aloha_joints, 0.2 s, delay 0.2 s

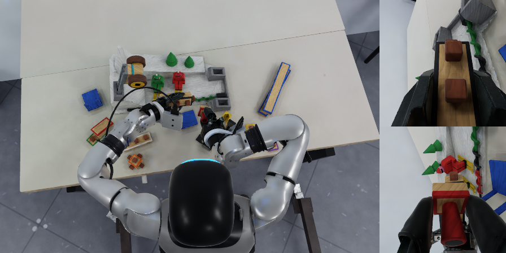R joints -98 -46 89 -41 -85 -56 80, 291 -21 131, 88 22 -41, -46 24 -86, 31. L joints -59 63 -59 3 1 -12 -18, 353 46 92, 53 -74 -41, -51 10 -85, 31. Camera -32 36 1013, 31 -1 -95, -4 -100 0
[-1.025, 1.102, -1.032, 0.055, 0.023, -0.201, -0.309, 0.38, -1.706, -0.802, 1.549, -0.716, -1.477, -0.972, 1.395, 0.37]

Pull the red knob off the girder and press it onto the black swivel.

[-0.934, 1.159, -0.967, -0.495, -0.134, 0.551, -0.186, 0.22, -1.579, -1.264, 1.416, -1.040, -1.400, -0.891, 1.315, 0.21]
